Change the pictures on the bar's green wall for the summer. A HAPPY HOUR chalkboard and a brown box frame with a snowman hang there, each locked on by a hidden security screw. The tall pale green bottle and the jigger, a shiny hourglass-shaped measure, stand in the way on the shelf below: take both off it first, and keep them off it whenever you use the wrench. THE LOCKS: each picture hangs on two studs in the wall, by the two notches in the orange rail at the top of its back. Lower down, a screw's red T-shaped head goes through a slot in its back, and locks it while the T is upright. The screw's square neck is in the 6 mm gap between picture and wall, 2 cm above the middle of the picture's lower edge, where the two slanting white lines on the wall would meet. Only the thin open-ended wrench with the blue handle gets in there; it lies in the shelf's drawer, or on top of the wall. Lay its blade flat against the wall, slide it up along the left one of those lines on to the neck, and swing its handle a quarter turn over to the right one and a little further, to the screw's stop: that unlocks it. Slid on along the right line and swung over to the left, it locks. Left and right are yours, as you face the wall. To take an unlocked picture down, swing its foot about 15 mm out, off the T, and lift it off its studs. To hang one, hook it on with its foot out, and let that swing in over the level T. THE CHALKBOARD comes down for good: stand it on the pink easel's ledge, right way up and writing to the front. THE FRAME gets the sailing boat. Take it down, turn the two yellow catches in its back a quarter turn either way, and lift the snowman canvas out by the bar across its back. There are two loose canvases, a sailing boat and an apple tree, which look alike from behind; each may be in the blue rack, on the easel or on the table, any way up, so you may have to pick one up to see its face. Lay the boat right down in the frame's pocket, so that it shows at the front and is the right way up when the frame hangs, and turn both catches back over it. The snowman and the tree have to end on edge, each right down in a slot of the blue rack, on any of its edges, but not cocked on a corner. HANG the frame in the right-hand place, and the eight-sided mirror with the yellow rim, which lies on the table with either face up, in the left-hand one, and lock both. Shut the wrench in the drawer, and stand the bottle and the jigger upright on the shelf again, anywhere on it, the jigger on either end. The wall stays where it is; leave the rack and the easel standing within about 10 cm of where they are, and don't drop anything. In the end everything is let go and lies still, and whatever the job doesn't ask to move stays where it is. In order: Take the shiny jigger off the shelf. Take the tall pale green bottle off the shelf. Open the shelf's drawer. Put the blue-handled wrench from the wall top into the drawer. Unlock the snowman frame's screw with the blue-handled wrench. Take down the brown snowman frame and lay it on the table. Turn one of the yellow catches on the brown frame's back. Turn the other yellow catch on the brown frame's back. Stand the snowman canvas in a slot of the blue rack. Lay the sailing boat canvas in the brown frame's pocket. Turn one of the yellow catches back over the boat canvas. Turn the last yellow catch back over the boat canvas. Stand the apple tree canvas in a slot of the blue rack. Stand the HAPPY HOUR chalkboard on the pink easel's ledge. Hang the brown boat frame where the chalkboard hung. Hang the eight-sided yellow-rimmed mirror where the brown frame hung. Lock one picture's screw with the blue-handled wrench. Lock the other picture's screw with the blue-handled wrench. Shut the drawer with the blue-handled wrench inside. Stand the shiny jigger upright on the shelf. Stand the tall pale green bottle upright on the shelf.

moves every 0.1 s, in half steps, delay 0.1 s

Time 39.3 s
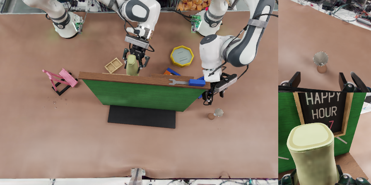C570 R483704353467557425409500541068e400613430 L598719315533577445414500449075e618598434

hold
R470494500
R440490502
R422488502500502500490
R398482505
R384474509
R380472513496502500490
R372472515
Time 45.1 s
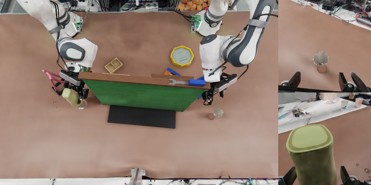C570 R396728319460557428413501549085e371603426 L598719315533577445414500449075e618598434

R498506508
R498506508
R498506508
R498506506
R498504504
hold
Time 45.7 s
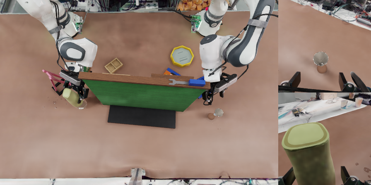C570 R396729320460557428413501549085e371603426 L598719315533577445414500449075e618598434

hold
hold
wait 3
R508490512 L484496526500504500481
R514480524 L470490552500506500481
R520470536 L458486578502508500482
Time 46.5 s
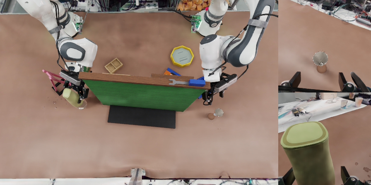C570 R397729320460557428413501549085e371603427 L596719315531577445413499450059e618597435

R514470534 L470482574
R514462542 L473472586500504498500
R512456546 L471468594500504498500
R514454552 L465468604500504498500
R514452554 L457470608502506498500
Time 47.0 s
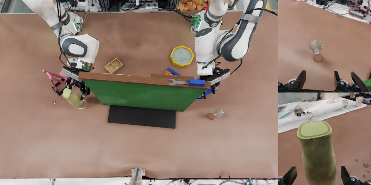C570 R401725325461558428413502549085e372600431 L588719325527578444410500456056e616595440

R514450554 L453472610502508498500
R512450554 L449476608502508498500
R506458542502500506500 L467478586502506496500
R504458542502500506500 L462484580502508496500
R504458542502502506500 L458490576502510496500
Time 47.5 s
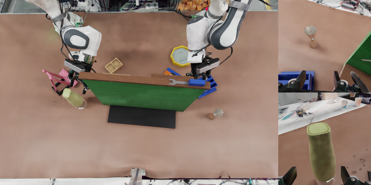C570 R405720331462558428413504549085e372597439 L577718339523579443408500461056e613593449

R508456546502502506500 L446496580504512498500
R506460540502500508500 L456494570504510498500
R500468530502500508500 L452494568504510498500
R494476522502500508500 L448494566502510496500
R490482516502502506500 L440498570504512496500
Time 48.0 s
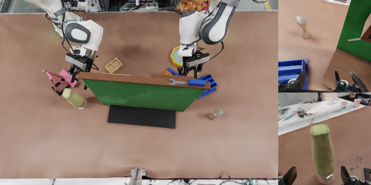C570 R407716336462558428413503549085e372595444 L565720348518581444405500469056e611592452

R490484514502502506500 L454496562502510496500
R492484512502502506500 L454500562502510496500
R492484512502502506500 L452502562504510496500
R494486510 L442506566504510496500
R496488508 L454506558504508496500
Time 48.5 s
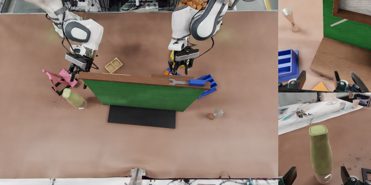C570 R406715337460557428413501549085e372595445 L552721357512582443402499478056e610592454

R496494504 L450510558504508496500
R496498500 L446516560506508496500
R496502498 L436520564506510496500
R498504496 L446518554506508496500
R502504498 L442518552506506498500
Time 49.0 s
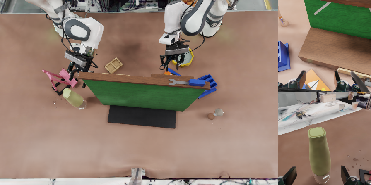C570 R406714338460557428413500550085e372594447 L541722365508582444401500487056e608593454

R504504498 L436518550506508498500
R506504498 L428520552508508498500
R504504498 L440518546506506498500
R504504498 L434524540506506498500
R502504498 L430528536506508498500
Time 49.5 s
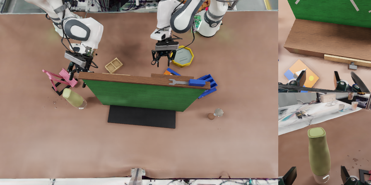C570 R406714338459557428413500550085e372594447 L529725373502584445400500495056e605594450

R502504498 L420532534506512498500
R502504498 L434528526504510496500
R502504498 L434538506504510496500
R504504498 L434546486504510496500
R502504498 L430552476504510498500
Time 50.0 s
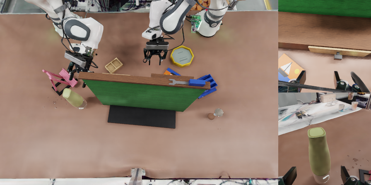C570 R406714338459557428413500550085e372594447 L516729377498585448400499503056e601597442

R502504498 L440550476504508498500
R502504498 L454554474502506498500
R502504498 L468552476
R502504498 L478544476500502496500
R502504498 L484538480
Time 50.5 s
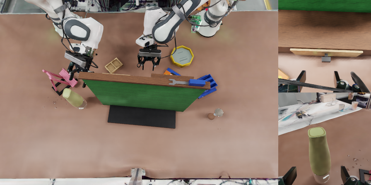C570 R406714338460557428413501549085e372594447 L507737373495587451400498508056e597604429

R502502496 L486528484
R502502496 L488522486496502496500
R502500496 L490520490496502496500
R502500496 L492518490496502496500
R502500496 L492518492496502496500
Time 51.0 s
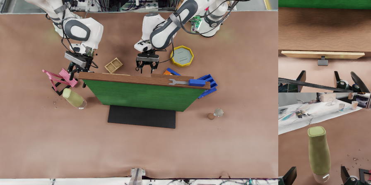C570 R406714338460557429413500549085e372595446 L504743369494587452400498509056e595609423

L492518492496500496500
L494514494
L496510498
L498506500496500496500
L500502500496500496500
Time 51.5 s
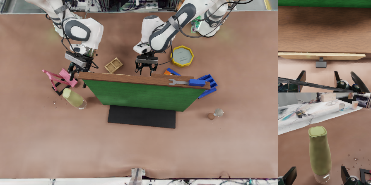C570 R406714337460557429413501549085e372595446 L503745368494588452400498510056e594611421

L502500500496500496500
L502500502496500496500
L502500502496500496500
hold
hold
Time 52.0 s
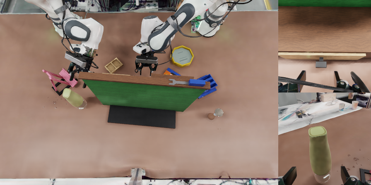C570 R406714337460557429413501549085e372595446 L503745368495587451400500510056e593611422

hold
L502498498
L504498498
hold
hold
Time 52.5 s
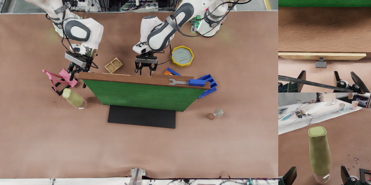C570 R406714337460557429413501550085e372595446 L503745368496587451400500509056e592611422

hold
L500512492
L500526484
L498526486
L494536486
L490540486
L488538490
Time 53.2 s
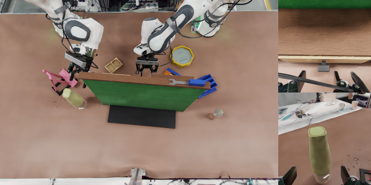C570 R406714337460557429413501550085e372595446 L505747365496586449400501509056e592612421

L486536492
L486534492
L486528494
L486528494
L488528494
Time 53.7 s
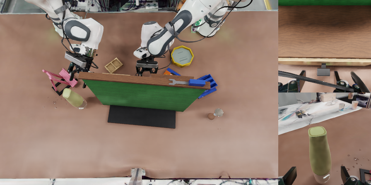C570 R406714337460557429413501550085e372595446 L505751363496586449400501509056e591615418

L488526496
L488526496
L488524496
L488522498
L488518500
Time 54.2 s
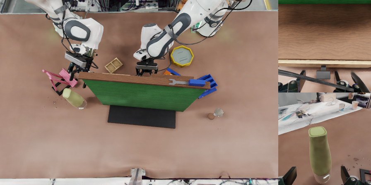C570 R406714337460557429413501549085e372595446 L504754362496586449400501509056e590617416

L488516502
L488514504
L490512504
L490512504
L492512504502500502460
L494510502502500502460
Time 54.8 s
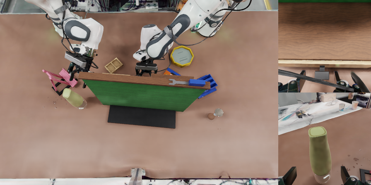C570 R406714337460557429413501549085e372595446 L504755362496586450400501509055e590618416

L496506502502500502460
L498502500500500500461
L500500500500500500471
L500498500500500500472
L500498500500500500472
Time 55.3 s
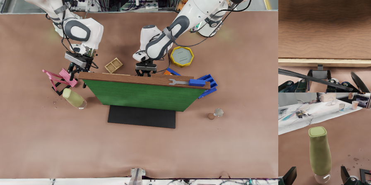C570 R406714337460557429413501549085e372595446 L503756362495587450400500509028e589618415

L500500500
L500500500
hold
L500498498
L500500498
L500500498
L500500500
L500500500
L502500522
L504500544
L506500566
L511500588
L511500606
L513500614
L513500616
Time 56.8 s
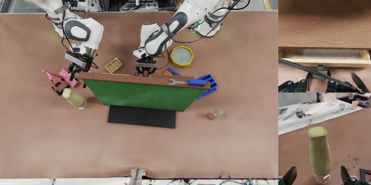C570 R406714337460557429413501549085e372595446 L504756368496586449400500509028e588617418

L513500616
L511500610
L511500602
L511500590
L508500580
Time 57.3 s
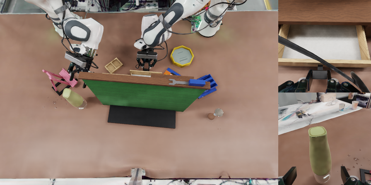C570 R406714337460557429413501549085e372595446 L505756382496586449400500509028e587613423

L508500570
L506500562
L506500554
L506500554
L506500554
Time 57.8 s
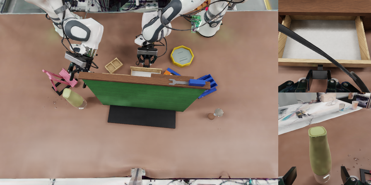C570 R406714337460557429413501549085e372595446 L505756388496586449400500509028e587612425

L506500556
L506500556
L506500552
L506500546
L504500542
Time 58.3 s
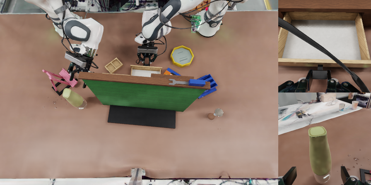C570 R406714337460557429413501549085e372595446 L506756391496586449400500509028e587611426

L504500540
L504500538504502500528
L504500538504502500528
L504500538504502500528
L508498534504502498520
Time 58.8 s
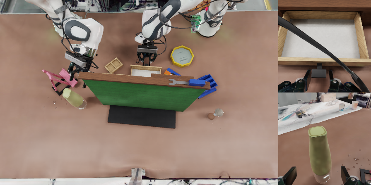C570 R406714337460557429413501549085e372595446 L505756394494586450400499510048e587611426

L514496518502500498508
L516494502
L514492492
L512490490
L512490490
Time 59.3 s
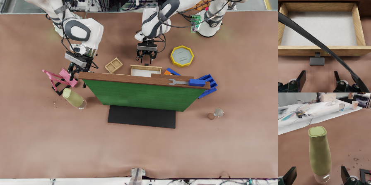C570 R406714337460557429413501549085e372595446 L505757397494587451401499510056e586611427

L510490492
L506490494
L504492498
L500494502
hold
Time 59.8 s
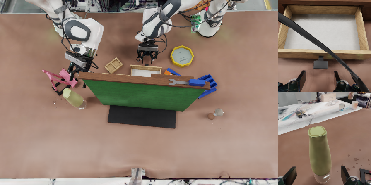C570 R406714337460557429413501549085e372595446 L506756395495587451400499509056e587610427

hold
hold
hold
hold
L500478512
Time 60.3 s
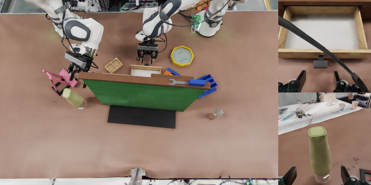C570 R406714337460557429413501549085e372595446 L506755396495587451400500510056e588609428

L502456526
L506424532500504498500
L514398530498508496500
L526372516500518492500
L538356502502528488500
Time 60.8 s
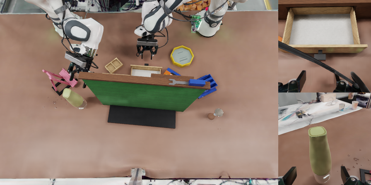C570 R406714337460557429413501549085e372595446 L506747401497588453401502512056e591604435

L546348490504534486500
L538384484500526490500
L538388482498526490500
L524420492498518494500
L522406494502524492486
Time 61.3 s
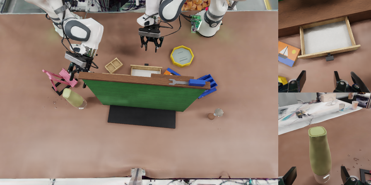C570 R406714337460557429413501549085e372595446 L513725401498591459405511528056e603593457

L512424492500518496486
L518400488502526492486
L526376486502530488500
L532352486504536484500
L532334482504538482500
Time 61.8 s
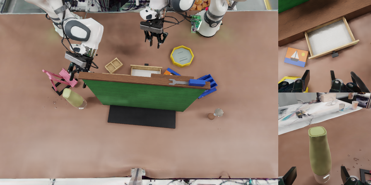C570 R406714337460557429413501549085e372595446 L519708399500594465413517546042e611591474

L530326482506540482500
L528332472510540482500
L528342462512540482500
L528356442514540480500
L526368428516540480500
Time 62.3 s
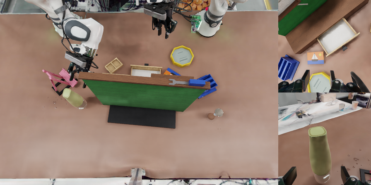C570 R406714337460557429413501549085e372595446 L527681395504594467429525565042e620592485

L523380410516540480500
L521392394516538480500
L517408374516536480500
L515420354516534478500
L513436350512530478500
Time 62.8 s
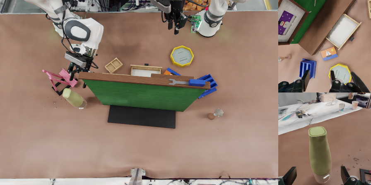C570 R406714337460557429413501549085e372595446 L536659383508596474451526583042e620591480

L509450354510526480500
L507458364508522482500
L503472394504514484500
L509468396504512484500
L513466392502514484500
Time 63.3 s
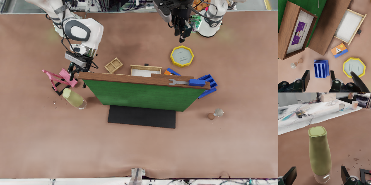C570 R406714337460557429413501549085e372595446 L539649364512597479470524592042e613591464

L519458380504516484500
L515468394502512486500
L517470390502512486500
L517472386504512484500
L521466376504516482500
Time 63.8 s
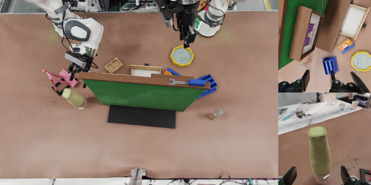C570 R406714337460557429413501549085e372595446 L542642353516597480482523596042e609592454

L517476392502510486500
L515476386502510486500
L519476384502512484500
L523470380504514482500
L523470376504514484500
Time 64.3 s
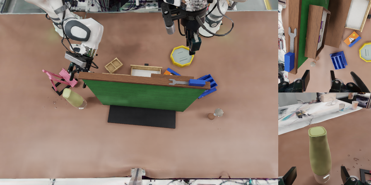C570 R406714337460557429413501549085e372595446 L545636341519596480494521598042e605596443

L521476378504512484500
L517484384502510486500
L509496406500504488500
L508512420498502490500
L508522432498500490500
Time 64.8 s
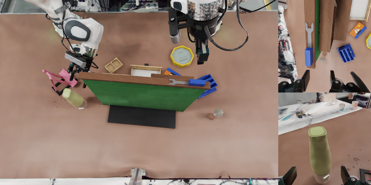C570 R406714337460557429413501549085e372595446 L549629328522596482505517598042e598604429

L514526438496498490500
L518526442496498488500
L520526446496498488500
L520524448496498488500
L520526450496496488500
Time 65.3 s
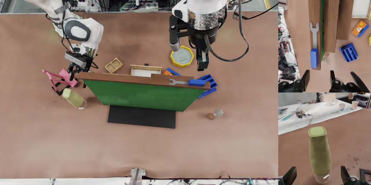C570 R406714337460557429413501549085e372595446 L550631322523596482509516598042e596608424

L520526450496496488500
L518526450496496490500
L516522456496496490500
L516520460496494490500
L516518462496494490500
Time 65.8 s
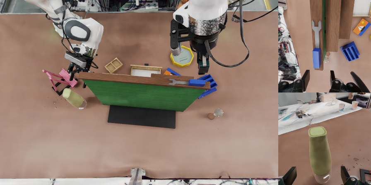C570 R406714337460557429413501549085e372595446 L550633320523596482510516598042e595610422

L516516464494494490500
L514516466494494490500
L514518466494494490500
L508516470496494492500
L502514476496496496500
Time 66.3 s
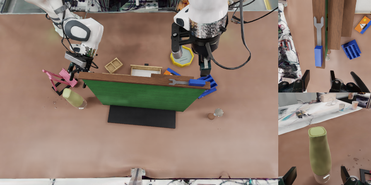C570 R406714337460557429413501549085e372595446 L552634318526595482510516598042e594611421

L498506486
L498500496
L500494500
L502492504
L502496504
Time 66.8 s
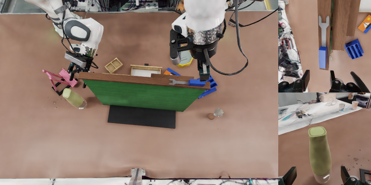C570 R406714337460557429413501549085e372595446 L552635315527594480509518598042e593613419

L502500504
L502500506
L502500506
L502500506
L502500506
L502500506
L502500506
L502500504
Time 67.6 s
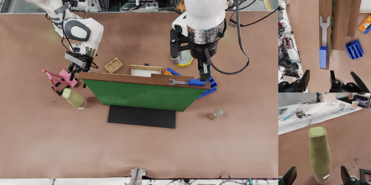C570 R406714337460557429413501549085e372595446 L552635315527594480509518598042e593613419

L502500504
hold
hold
hold
hold
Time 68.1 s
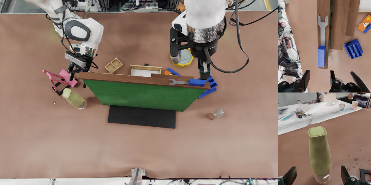C570 R406714337460557429413501549085e372595446 L552635316528594481509518598042e593612420

L500502496
L500502496
L504518494
L510534492e522480512
L516548494
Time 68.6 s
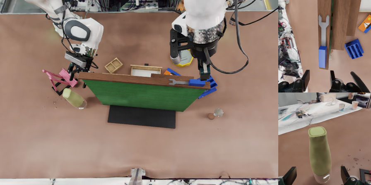C570 R406714337460557429413501549085e372595446 L552636315528594480509518598042e594612420

L516550498504502500500
L510540506
L502522512
L494508512
L490500512
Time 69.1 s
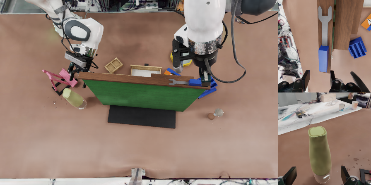C570 R406714337460557429413501549085e372595446 L556643313530593480510518598042e597609422

L490498510502500506500
L490508506502500506500
L492516504502500506500
L498522500
L500524500
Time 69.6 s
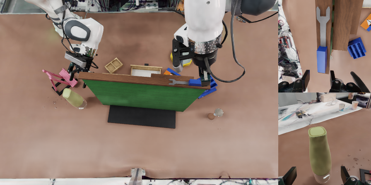C570 R406714337460557429413501549085e372595446 L556644313529594480509518598042e598608423

L498518502
L498516504
L498514504
L496512504
L496510504
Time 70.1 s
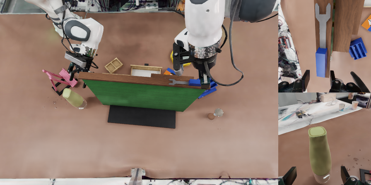C570 R406714337460557429413501549085e372595446 L557648313529594481509517598042e599607424

L496508502
L494504502
L494502502
L492500504
L492498504
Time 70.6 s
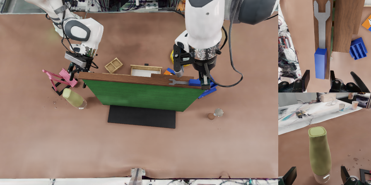C570 R406714337460557429413501549085e372595446 L558649313529594481509517598042e600606424

L492498504
L492498502
L492498502
L494500500
hold
